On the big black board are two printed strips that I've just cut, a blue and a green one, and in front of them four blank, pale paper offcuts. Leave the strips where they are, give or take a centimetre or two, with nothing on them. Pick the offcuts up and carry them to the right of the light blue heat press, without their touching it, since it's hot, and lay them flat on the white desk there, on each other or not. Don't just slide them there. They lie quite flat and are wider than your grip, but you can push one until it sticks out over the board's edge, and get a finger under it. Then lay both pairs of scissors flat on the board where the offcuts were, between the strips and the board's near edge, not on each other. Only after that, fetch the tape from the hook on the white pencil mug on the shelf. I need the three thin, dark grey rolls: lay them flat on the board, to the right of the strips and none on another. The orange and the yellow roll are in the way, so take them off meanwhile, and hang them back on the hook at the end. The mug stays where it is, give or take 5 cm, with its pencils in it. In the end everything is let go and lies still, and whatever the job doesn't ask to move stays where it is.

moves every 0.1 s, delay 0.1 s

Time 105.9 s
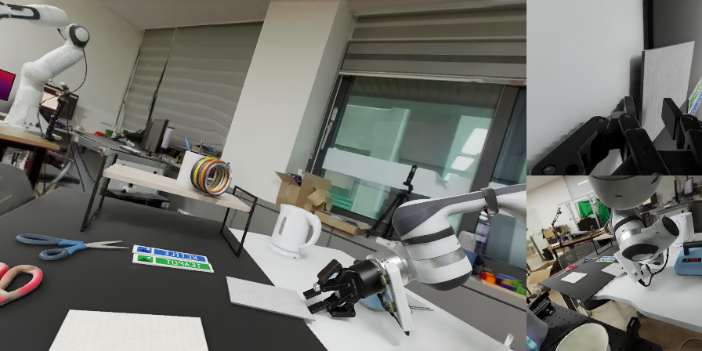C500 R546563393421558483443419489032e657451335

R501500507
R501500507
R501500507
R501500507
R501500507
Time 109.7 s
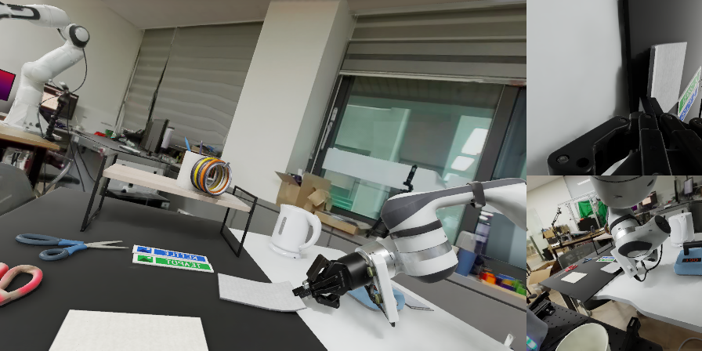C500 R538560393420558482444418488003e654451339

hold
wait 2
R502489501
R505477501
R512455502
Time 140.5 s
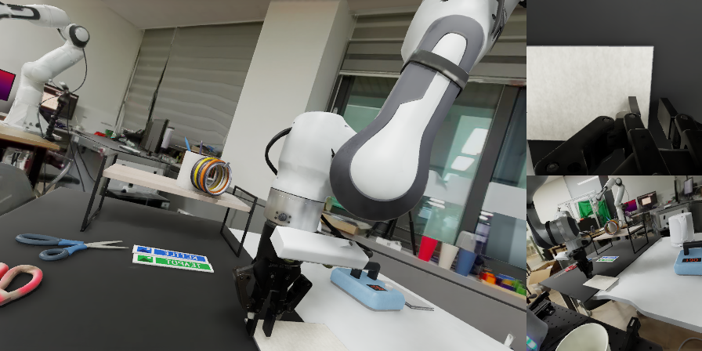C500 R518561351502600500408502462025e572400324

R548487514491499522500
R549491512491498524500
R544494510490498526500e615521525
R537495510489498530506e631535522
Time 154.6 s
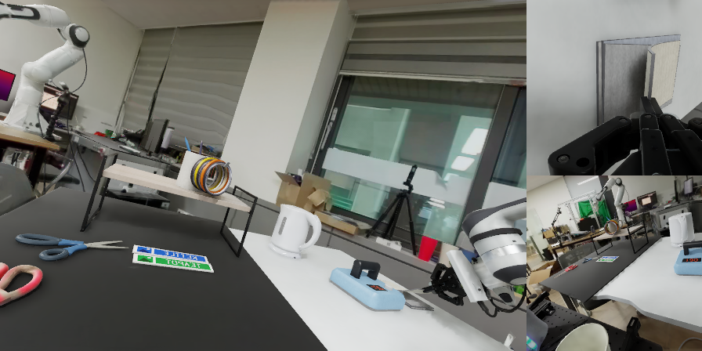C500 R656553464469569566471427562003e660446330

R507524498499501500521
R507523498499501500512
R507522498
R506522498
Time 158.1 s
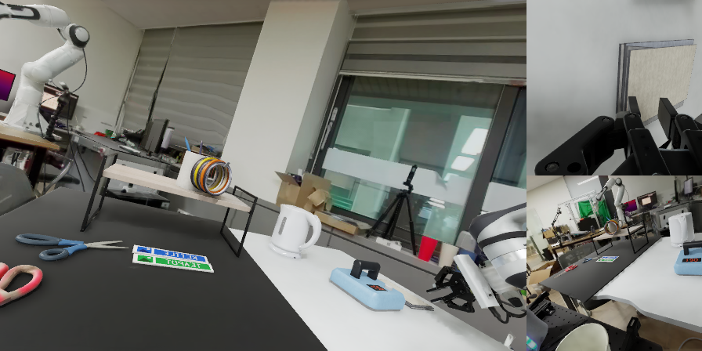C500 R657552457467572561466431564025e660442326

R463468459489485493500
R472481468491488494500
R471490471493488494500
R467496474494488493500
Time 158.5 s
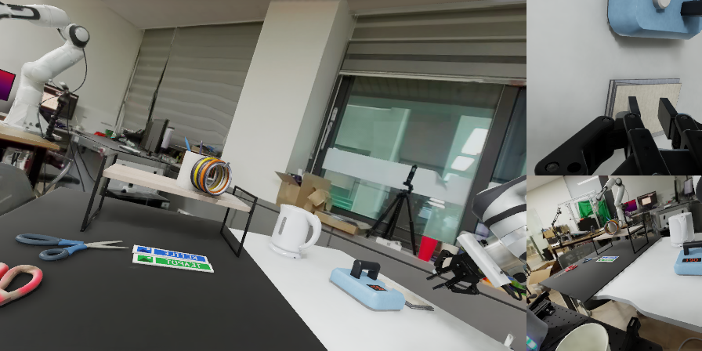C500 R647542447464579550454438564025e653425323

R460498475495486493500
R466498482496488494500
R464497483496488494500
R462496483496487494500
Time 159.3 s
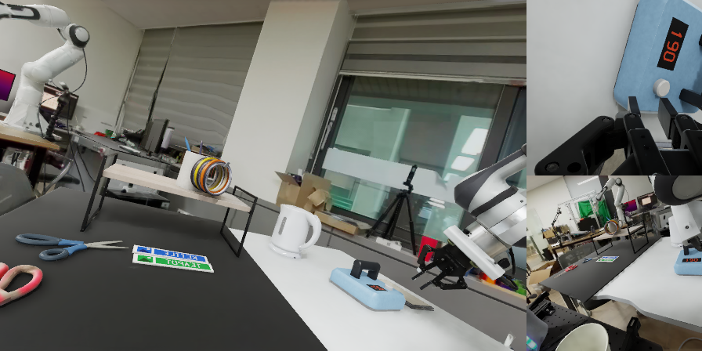C500 R627542434463586534435450557025e643414323

R457494482497485494500
R464494487498488495500
R461493486497487495500e474483503
R459493485497487494500e471483503
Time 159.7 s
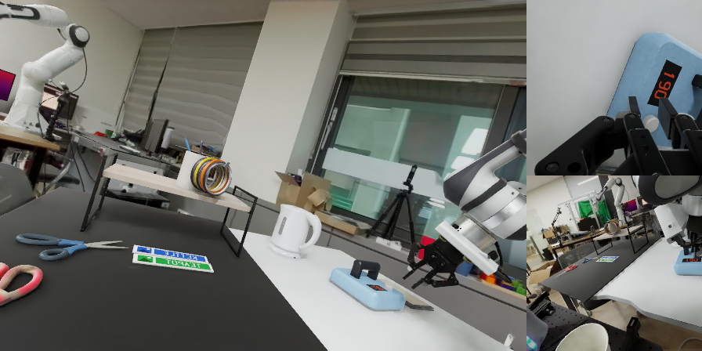C500 R617542428464589527427455552025e637409323

R455493484497485494500
R464493488498487494500
R464494487498488494500
R462495487498488494500
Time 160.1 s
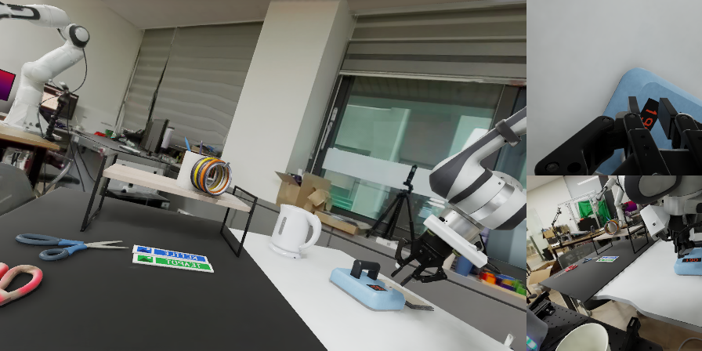C500 R606542422465592520420460545025e630405323

R457496485497488494500
R463496489498490495500
R461495490498491495500
R459496491498492495500
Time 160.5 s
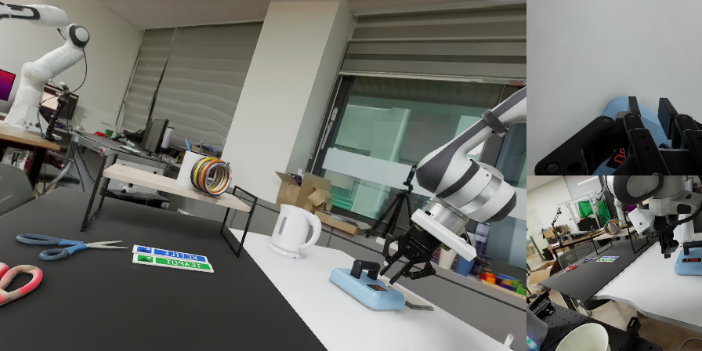C500 R595542417468594514415465539025e624402324

R454497490498492495500
R462497493499493496500
R460497494500494496500
R459498495500495496500
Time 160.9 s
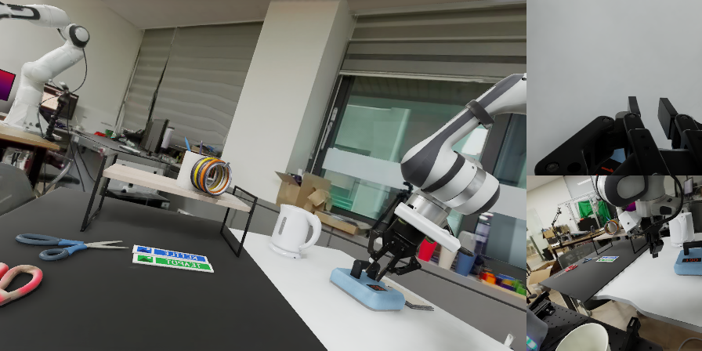C500 R584542412471595510412469536025e617400324

R454499495500496496500
R461499499501496497500
R458499500502497497500
R457500500502499497500e475499507
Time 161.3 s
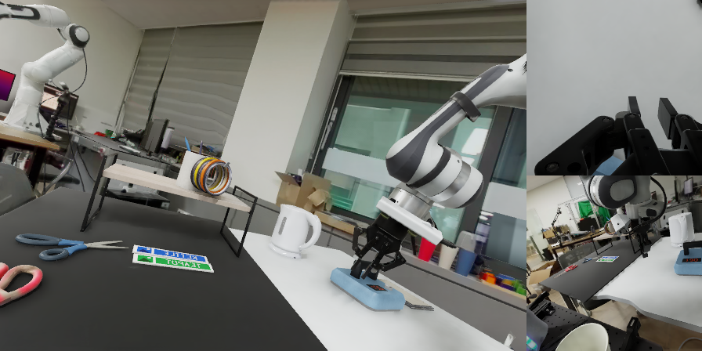C500 R573542408473596506411473536025e611398325

R451501499502499497500
R458500500502499498500
R455499500502499498506
R455500500502499498506
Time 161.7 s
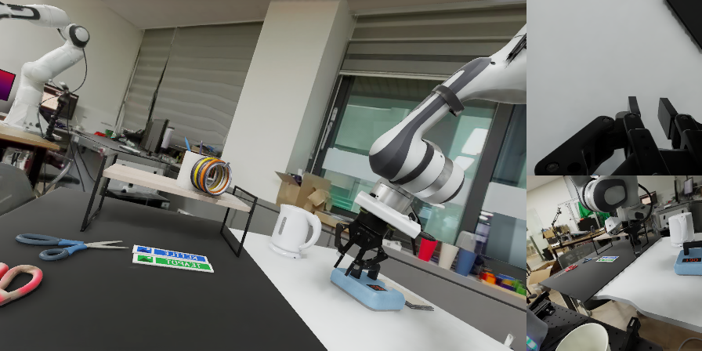C500 R562543406476597506411476538026e604398326

R450501499502500498500
R457501500
R455502500502499499500
R453502500501499498500
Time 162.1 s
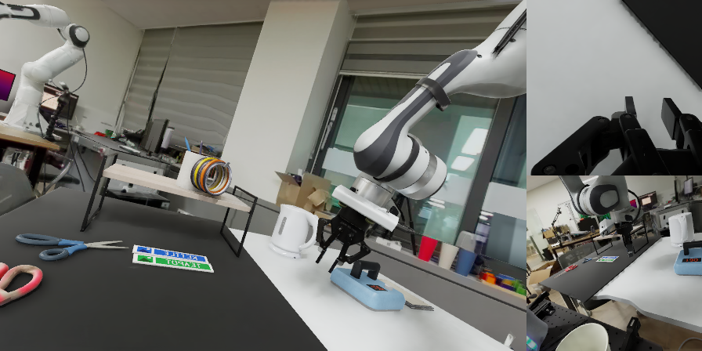C500 R551543404478597506411478540032e598398327

R448503499501499498500
R453502501
R451502501501499499500
R450504501
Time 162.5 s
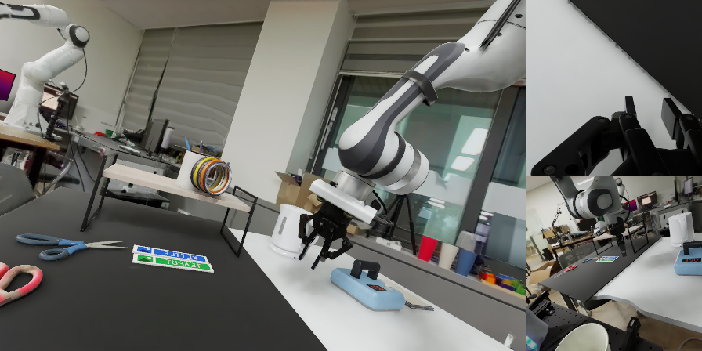C500 R539544401481598506412480542032e592398327

R446505500500500499500
R453506500
R450508499499499499506
R449511499498499499506
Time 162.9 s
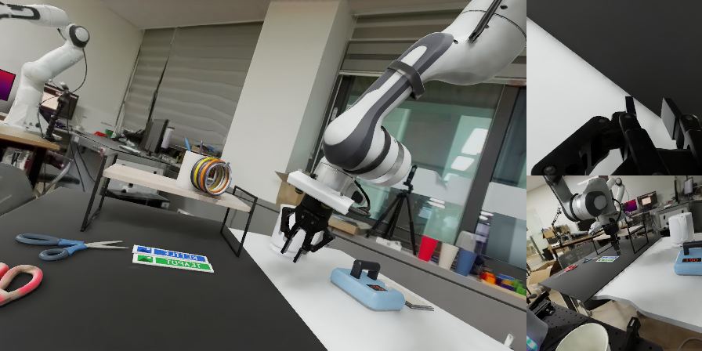C500 R528543399483598508413481545032e586399327

R444513497498499498500
R452514498497498499500
R450515497497498499500
R449515497497498498500e472519516
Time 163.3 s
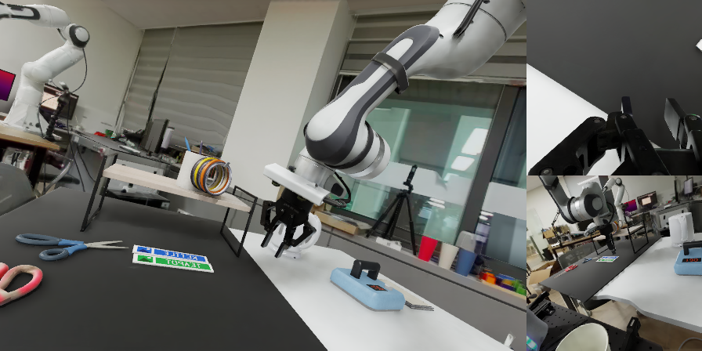C500 R517543397485599508414483547037e580400328

R444516497497499498500e468521516
R451515497498498498500
R449516496498499498500
R449517496497499498500
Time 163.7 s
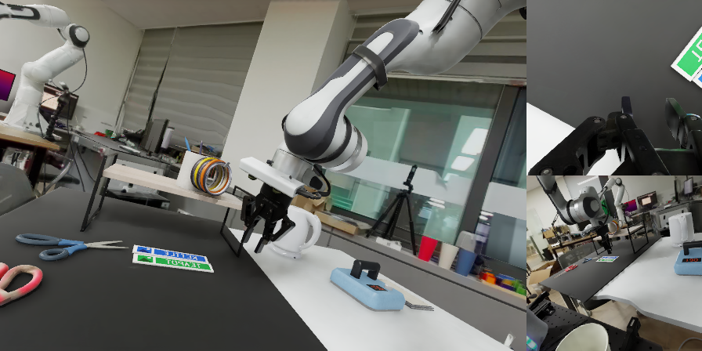C500 R505543395486599507414485549037e573402328

R445518495497499497500
R453517497497498497500
R451518496498498497505
R449519496498499497505
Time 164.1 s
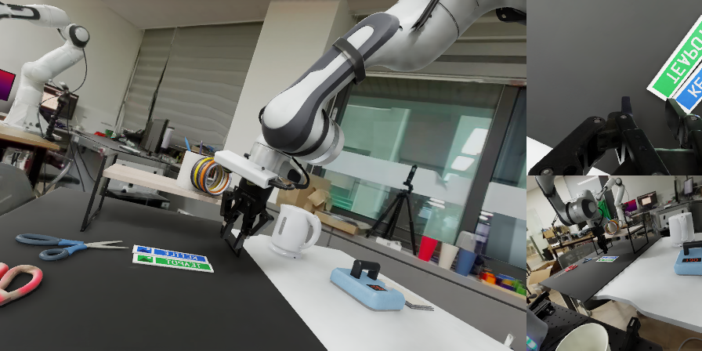C500 R493544393488599506415487552038e567405329

R445519495498499497500
R453519496498498497500
R451519495498499497500
R450520495498499497500
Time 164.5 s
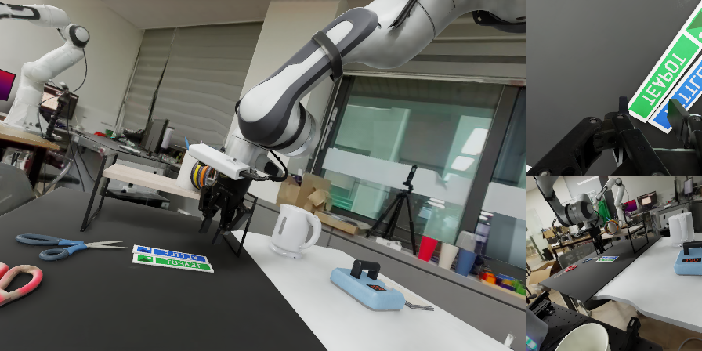C500 R481544390490599505416489554042e561409330

R445520494498499496500
R453520495498498497500
R451521495498499497500
R450521495498499497500
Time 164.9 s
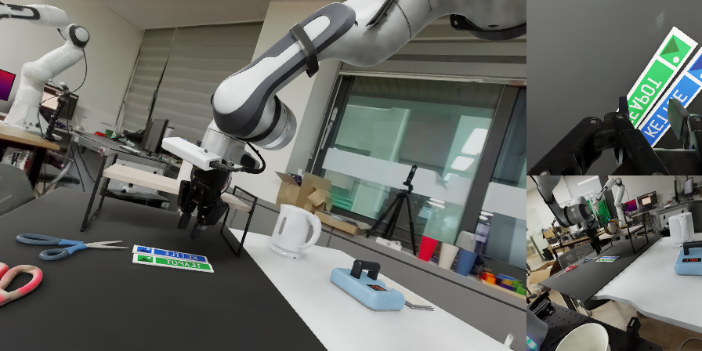C500 R470545388492600504417491556042e555413330

R445521495498500496500
R453521496498499497500
R451522495498499497506
R450523495498499496506
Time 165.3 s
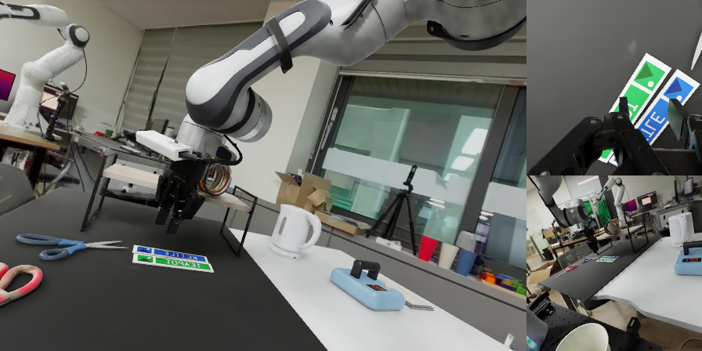C500 R458545386494600502419493558043e548419330

R445523494498500496500
R453522495499499497500
R452523494499499497500
R455524495499499497500
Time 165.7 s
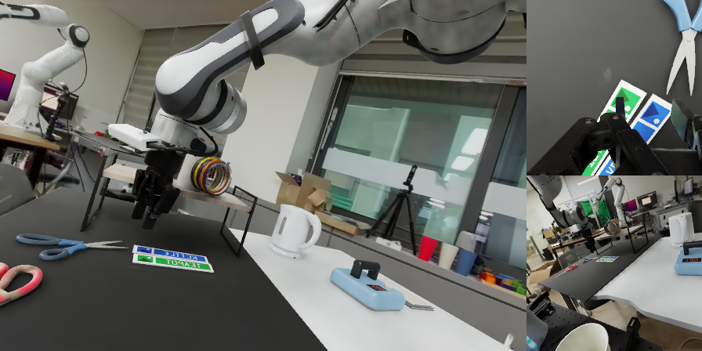C500 R446546383496600501420496560048e542426330

R456523496499500497500
R460523497499499497500
R465523497499499497500
R474523499
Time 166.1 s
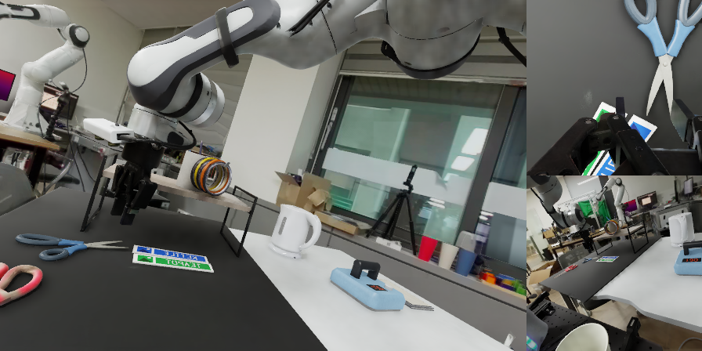C500 R436547382498600500421498561048e536434329

R478522499
R481521499
R482520499
R483520498499499498500
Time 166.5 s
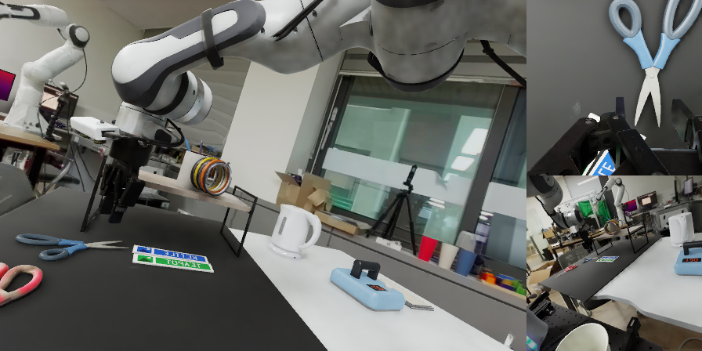C500 R431547381498600500421499561048e533440329

R484520497
R484521497
R485521497
R488521497
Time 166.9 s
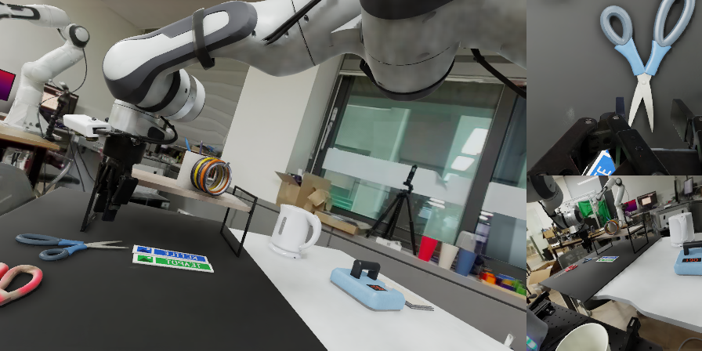C500 R428547381499600500421499562048e531444329

R491521497
R494520498
R496519498
R496517499
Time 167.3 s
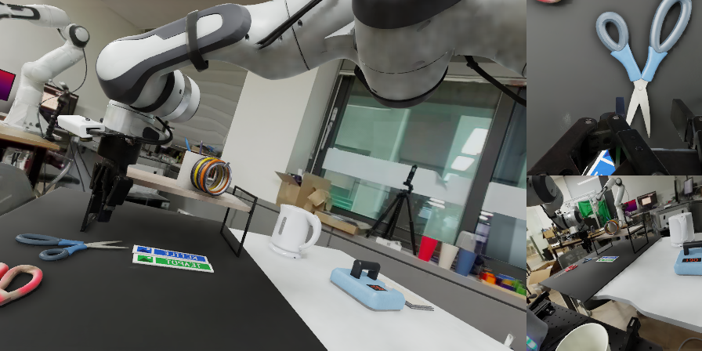C500 R426549380500600499421500562048e529448328

R496512501
R497506502
R498500503
R499497502
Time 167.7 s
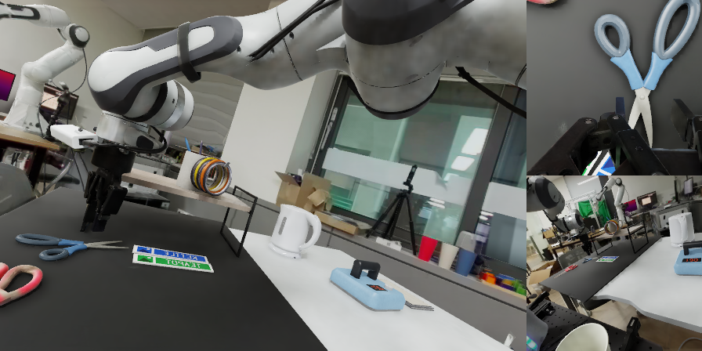C500 R425554380500600499421501561048e528452328

R500496500
R501497499
R501499498
R502499498
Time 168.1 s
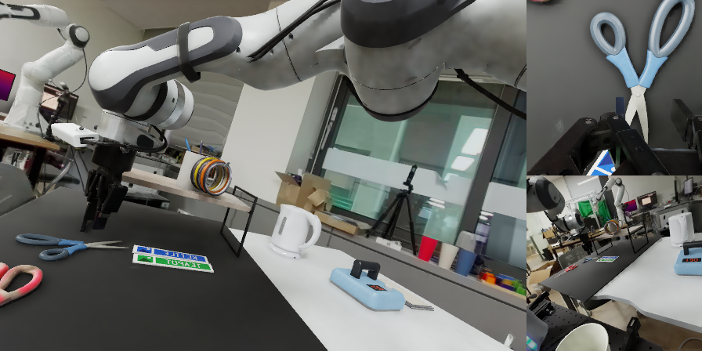C500 R425553381500600500421500561048e528453328

R502499498
R502499498
R502499498
R502499498
R502499498
R502499498
R502499498
R502499499
R501498500
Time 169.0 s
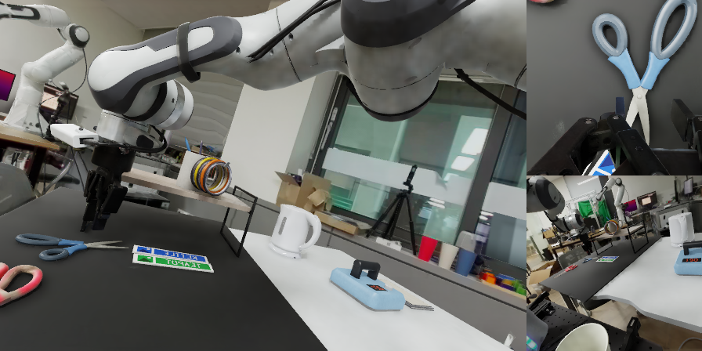C500 R425553380500600499420501560048e528453328

hold
hold
hold
hold
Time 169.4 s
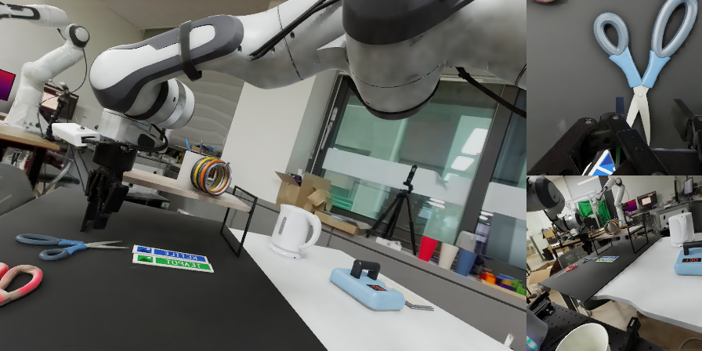C500 R425552380500600499420501560048e528452328

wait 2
R499509500
R499516500500501500500
R498522500
R497526501
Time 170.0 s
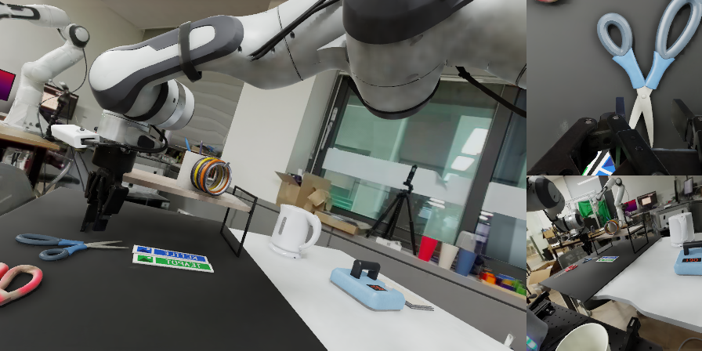C500 R426554380501600499420502560048e528452328

R495526502
R493524503
R492519504502502502500
R492516505502502502500
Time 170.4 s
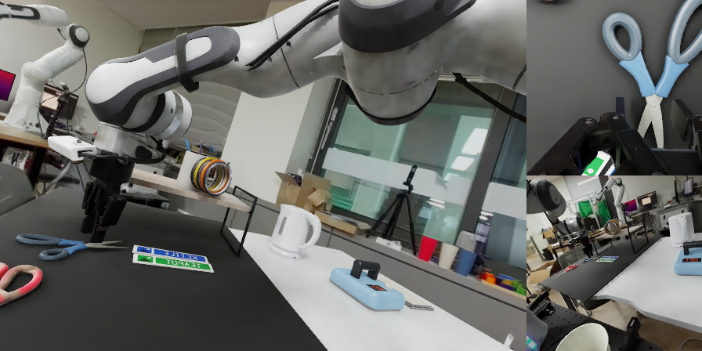C500 R427559378502600498420503560048e528454328

R491515506502502502500
R491515506502502502500
R491513506503502502500
R491513507503502502500
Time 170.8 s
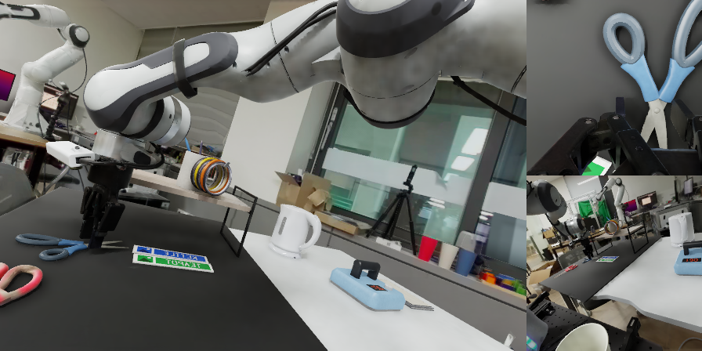C500 R427562378502600497420503560048e528455329

R491513507503502502500
R491511507503502501500
R491510507503502501500
R491508507503502501500
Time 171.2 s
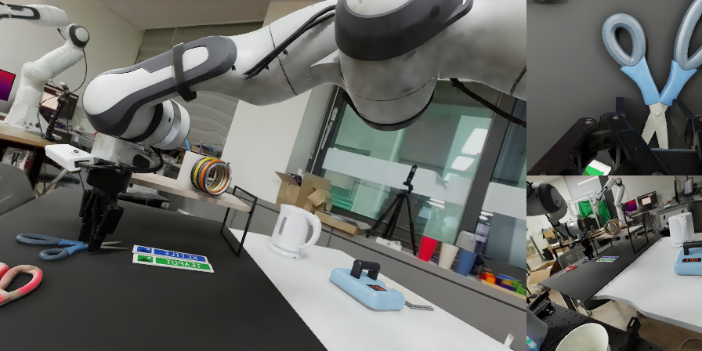C500 R427563378502600497420503560048e528456329

R492508507503502501500
R492508506503502501500
R492508506503502501500
R492507506503501501460
